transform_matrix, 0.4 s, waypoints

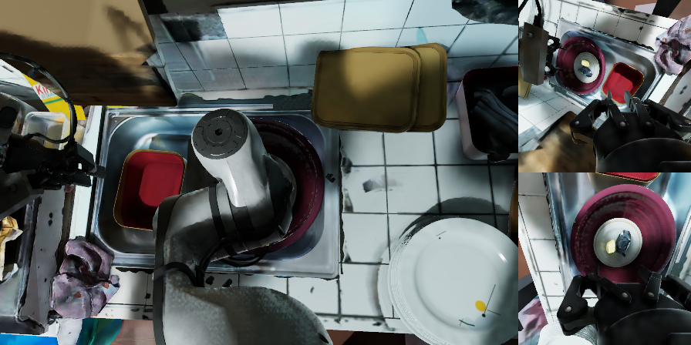R 505 -18 186, 1 1 -100, 100 1 1, 89. L 501 276 320, 0 -33 -94, -35 89 -31, 37. Camera 358 -130 916, 24 15 -96, 2 -99 -14
right matrix: -0.013 1.000 0.008 0.505 1.000 0.013 0.013 -0.018 0.013 0.008 -1.000 0.186; gripper: 0.089
left matrix: -0.938 -0.348 0.004 0.501 -0.330 0.885 -0.328 0.276 0.110 -0.309 -0.945 0.320; gripper: 0.037

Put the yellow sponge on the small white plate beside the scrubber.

right matrix: 0.002 1.000 0.003 0.500 1.000 -0.002 -0.004 -0.022 -0.004 0.003 -1.000 0.190; gripper: 0.088
left gripper: 0.036
